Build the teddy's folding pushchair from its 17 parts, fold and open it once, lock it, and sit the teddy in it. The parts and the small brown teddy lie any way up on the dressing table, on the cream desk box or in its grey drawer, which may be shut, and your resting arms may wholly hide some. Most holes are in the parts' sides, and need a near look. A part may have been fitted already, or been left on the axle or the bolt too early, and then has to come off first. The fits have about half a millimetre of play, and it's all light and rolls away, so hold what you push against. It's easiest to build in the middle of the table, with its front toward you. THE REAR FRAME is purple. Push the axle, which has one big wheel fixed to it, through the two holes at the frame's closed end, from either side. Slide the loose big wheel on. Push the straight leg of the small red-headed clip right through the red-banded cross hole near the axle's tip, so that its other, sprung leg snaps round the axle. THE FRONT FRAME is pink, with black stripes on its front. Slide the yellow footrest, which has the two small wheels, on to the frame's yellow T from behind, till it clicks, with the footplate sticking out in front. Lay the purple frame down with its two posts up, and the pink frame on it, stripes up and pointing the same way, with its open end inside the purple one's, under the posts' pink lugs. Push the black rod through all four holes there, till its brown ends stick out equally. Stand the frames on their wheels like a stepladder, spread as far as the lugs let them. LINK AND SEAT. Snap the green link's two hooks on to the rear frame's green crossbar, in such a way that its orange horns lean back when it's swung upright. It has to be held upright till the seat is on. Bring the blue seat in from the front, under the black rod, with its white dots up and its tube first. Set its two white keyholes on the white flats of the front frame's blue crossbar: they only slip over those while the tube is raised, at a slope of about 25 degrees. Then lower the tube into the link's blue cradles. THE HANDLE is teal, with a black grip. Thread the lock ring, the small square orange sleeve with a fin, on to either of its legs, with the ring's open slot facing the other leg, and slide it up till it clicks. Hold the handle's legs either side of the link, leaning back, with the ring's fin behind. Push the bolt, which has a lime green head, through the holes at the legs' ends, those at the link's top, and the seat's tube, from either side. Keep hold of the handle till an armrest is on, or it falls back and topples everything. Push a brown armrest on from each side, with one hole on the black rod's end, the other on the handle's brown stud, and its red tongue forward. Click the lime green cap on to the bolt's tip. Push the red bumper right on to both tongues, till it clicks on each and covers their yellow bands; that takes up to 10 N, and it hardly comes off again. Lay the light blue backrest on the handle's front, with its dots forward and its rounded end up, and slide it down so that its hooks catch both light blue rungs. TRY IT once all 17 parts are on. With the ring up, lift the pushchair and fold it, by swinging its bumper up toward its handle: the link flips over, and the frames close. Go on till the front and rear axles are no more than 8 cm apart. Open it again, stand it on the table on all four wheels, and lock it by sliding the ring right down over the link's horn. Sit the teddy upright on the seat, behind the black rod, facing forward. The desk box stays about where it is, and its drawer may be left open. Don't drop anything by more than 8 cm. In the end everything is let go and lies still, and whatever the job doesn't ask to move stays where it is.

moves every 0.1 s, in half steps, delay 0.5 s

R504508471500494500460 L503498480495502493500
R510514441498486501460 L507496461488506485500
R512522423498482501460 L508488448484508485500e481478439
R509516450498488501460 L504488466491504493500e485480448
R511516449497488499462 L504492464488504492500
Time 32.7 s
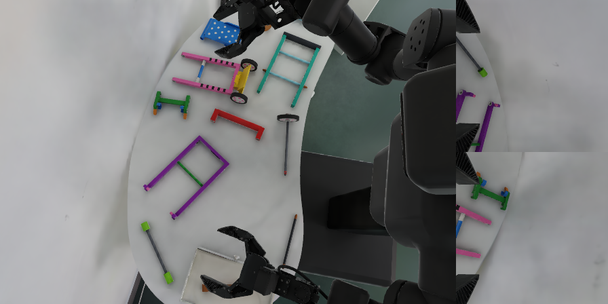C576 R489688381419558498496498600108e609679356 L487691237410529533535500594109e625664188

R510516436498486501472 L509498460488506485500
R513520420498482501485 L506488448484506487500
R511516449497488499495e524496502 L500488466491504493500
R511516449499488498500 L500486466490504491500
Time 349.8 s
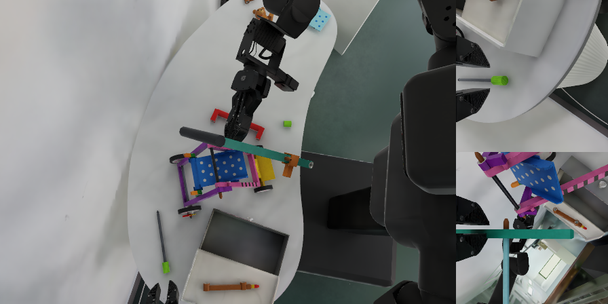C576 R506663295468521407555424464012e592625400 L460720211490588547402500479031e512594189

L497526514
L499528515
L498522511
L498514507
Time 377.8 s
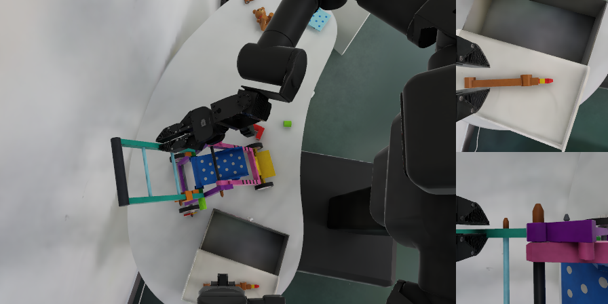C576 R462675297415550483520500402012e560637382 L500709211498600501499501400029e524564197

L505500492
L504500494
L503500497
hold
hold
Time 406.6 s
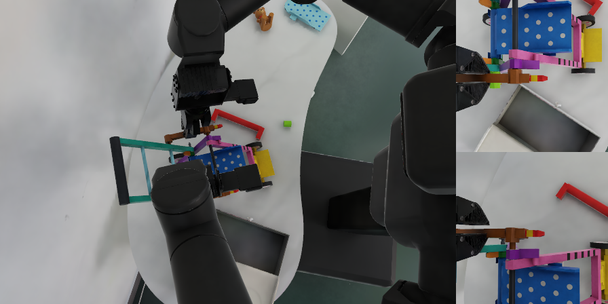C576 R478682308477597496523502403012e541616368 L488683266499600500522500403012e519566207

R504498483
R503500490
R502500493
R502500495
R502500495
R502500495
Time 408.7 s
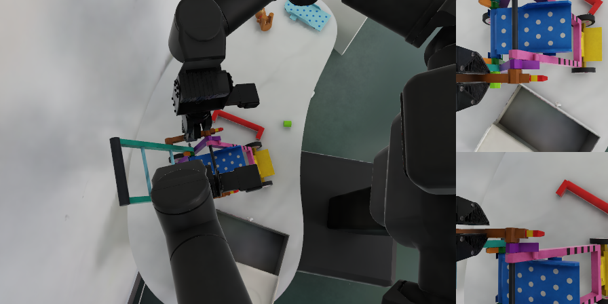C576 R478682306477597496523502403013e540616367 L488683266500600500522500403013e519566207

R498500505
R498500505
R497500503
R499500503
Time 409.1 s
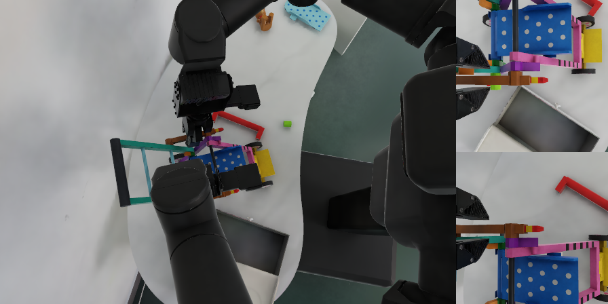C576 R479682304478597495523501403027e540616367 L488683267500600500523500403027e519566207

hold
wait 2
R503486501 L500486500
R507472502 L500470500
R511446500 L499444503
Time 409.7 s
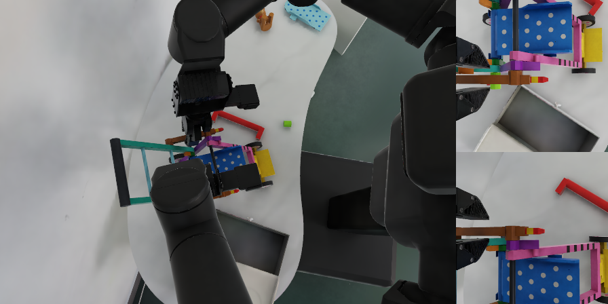C576 R478682305478597496523501403027e540615367 L488683266500600500523500403028e520566207

R515432501 L498426505
R537454512499504492511 L496448506
R559484525501506480511 L495480504e505498485
R565502531503508475508 Le498506488
R564500527502508478500
R566500528502508478500
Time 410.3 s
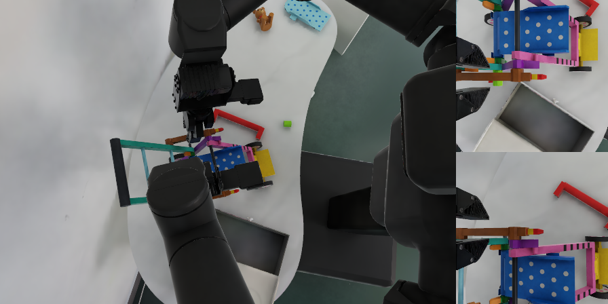C576 R480675305478598496523501403027e541612368 L489677266501600499523499403028e521564206

R569500530502508478500e525468527
R546502521501504487500e518464519
R543498524502504489500
R559498525503506484500
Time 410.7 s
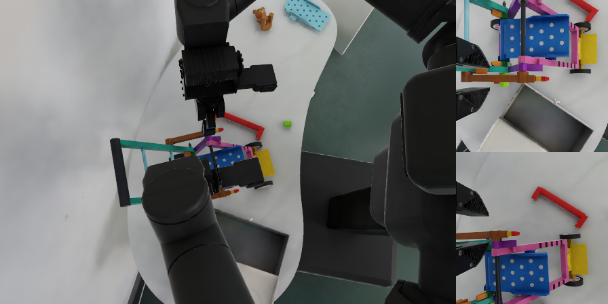C576 R492671310491600498518499402037e544608372 L488672266500600500524500403028e523563204

R569500530502506482500
R550500520501504487500
R548506520501504487500e521476516
R560512522501504485500e524474519
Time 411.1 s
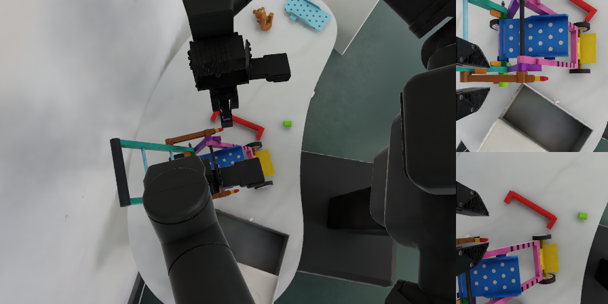C576 R503671315504600499514498401037e548604377 L488672266500600500523500403028e523563203

R568514532502506482500
R546510521501504487500
R541526517502504489500
R546540515500504487500
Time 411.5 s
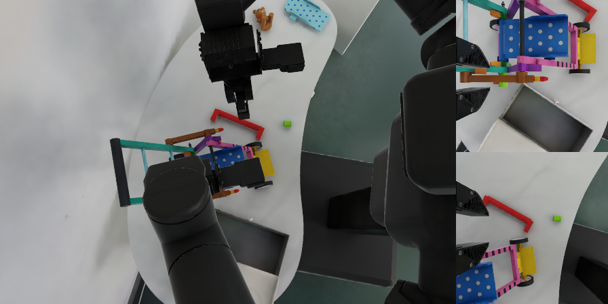C576 R515671320515599499510498401037e553602382 L488672266500600500523500403028e523563203

R555552520500506483500e516510513
R537536514500504487500e508498505
R526542514502502493500
R525556510502502493500
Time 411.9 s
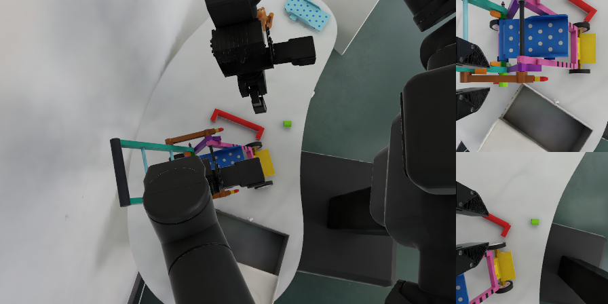C576 R526675325525597500506498400037e557601386 L488672266500600500523500403028e523563203

R534568511501504487500
R524548506501502491500
R519550506500502494500
R520560503499502492500
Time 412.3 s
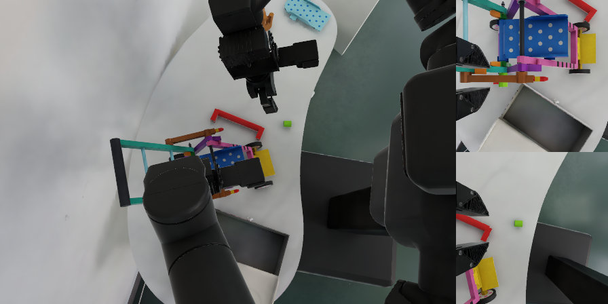C576 R533682328533595499503498400037e559602387 L488672266500600500523500403028e523563203

R526572507500502489500
R519552504499502492500
R519550504500502494500
R519562504502502493500
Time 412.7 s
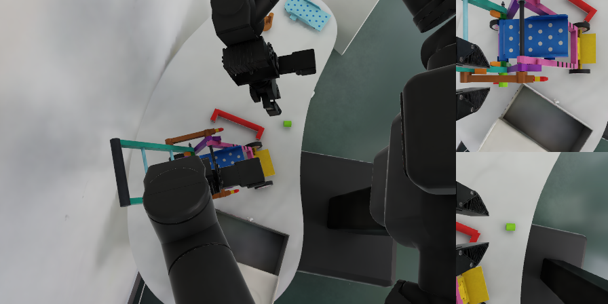C576 R537693330537593500501499400037e559607387 L488672266500600500523500403028e523563203

R526568505500502489500
R520550503499502492500e500540494
R516542503500502494500e502536495
R513538500
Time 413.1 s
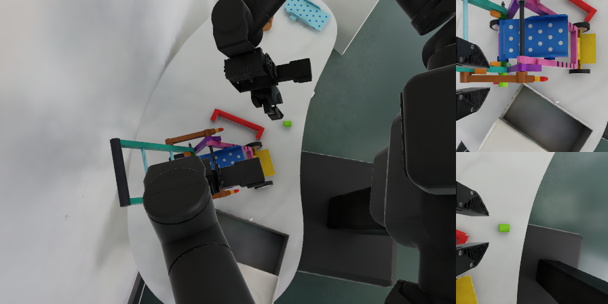C576 R541705331542591499500499400037e558613387 L488672266500600500523500403028e523563203

R511536500500502496500
R508528499
R508524499499502496500
R508520499
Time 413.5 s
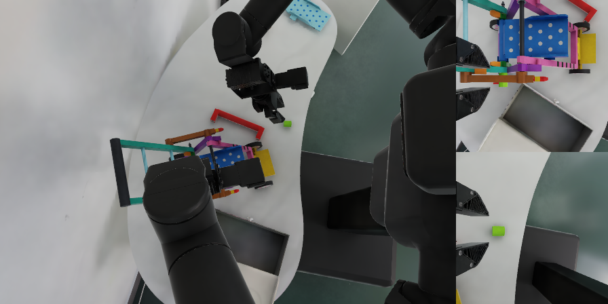C576 R545716333546589499499500400037e557620385 L488672266500600500523500403028e523563203

R506518500
R506516500
R506514498501500497500
R504514499
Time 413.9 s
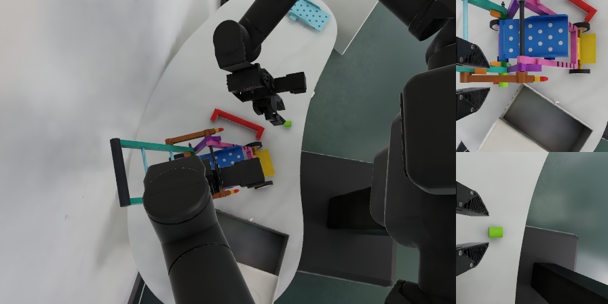C576 R546722333548588498497500400037e557624384 L488672266500600500523500403028e523563203

R504510499
R504506499
R501502497
hold
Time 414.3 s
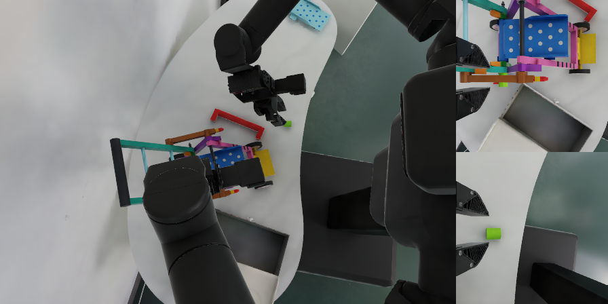C576 R548725334549587498497500400037e557626383 L488672266500600500523500403028e523563203

hold
hold
hold
hold
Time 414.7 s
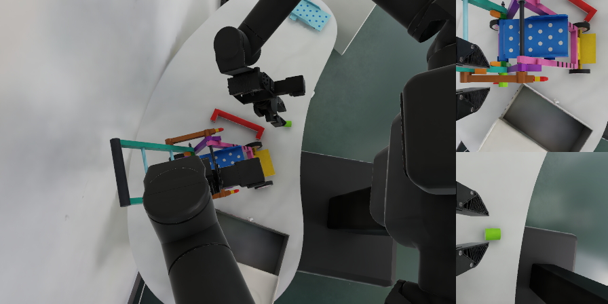C576 R548727334550587498497500400037e557627383 L488672266500600500523500403028e523563203

hold
R508516499
R515528499
R517528500
R513522500
R508516499
R507514497
R506512498
R506512498
R504510499
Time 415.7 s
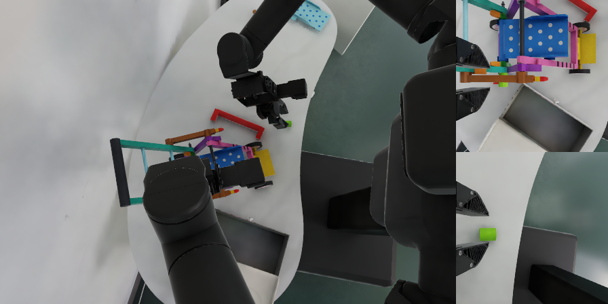C576 R551732334550587499497500400037e557629382 L488672266500600500523500403028e523563203

R504508499
R502508499
R499504498500502500463
R497500499500502500463
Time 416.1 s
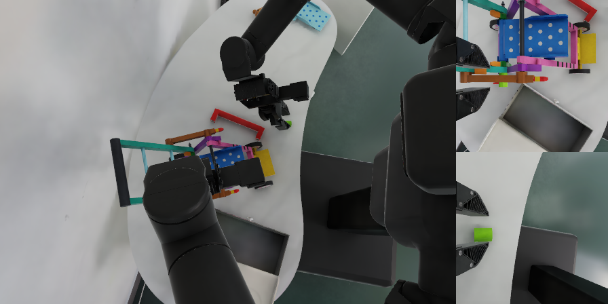C576 R553734334550587498497500400037e558631382 L488672266500600500523500403028e523563203

R497500499500500500473
R497500499500500500481
R499498498500500500481
R499498498500500500481
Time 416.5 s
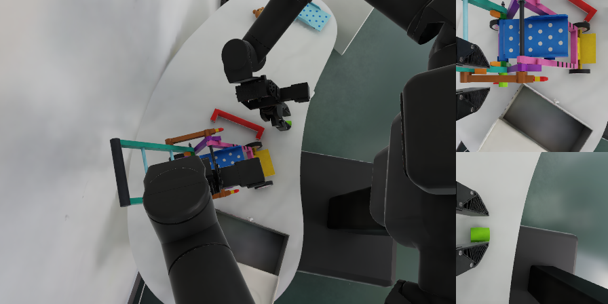C576 R554736334550586498497500400032e558632382 L488672266500600500523500403028e523563203

hold
hold
hold
hold
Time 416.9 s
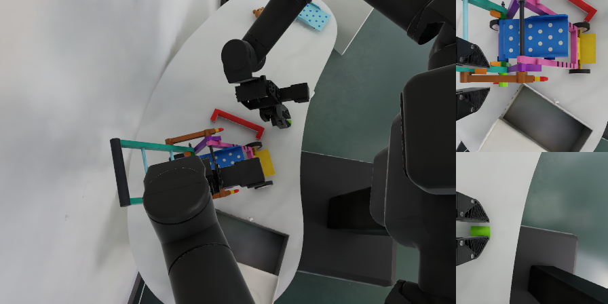C576 R553736334550586498497500400020e558631382 L488672266500600500523500403028e523563203

R493470498498504501490 L494494485504490494509
R486442497496506501490 L488488468506478487509
R481444501497506503490 L485488467507478489507
R462462495493516509490 L485488467507476489500
R443470490487526511490 L485484461507472485500
R453480494491520510490 L484486470505480490500
R449484496491522510490 L485486471505480490500
R438480489487528511490 L487484466507472485500
R452484497492520507490 L483488472507478489500
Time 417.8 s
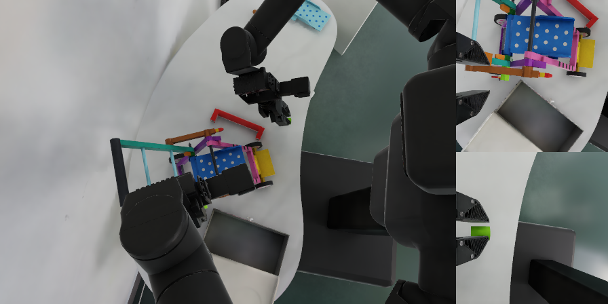C576 R551727332549587494492497400020e560627385 L487671261507600504535501406036e523565197

R454484496490520508490 L487490477505480490500
R441480490487528511490e522504513 L491490476507474485500
R454486496493522509490 L489496476505478490500
R455486494490520508490 L490496480505478490500
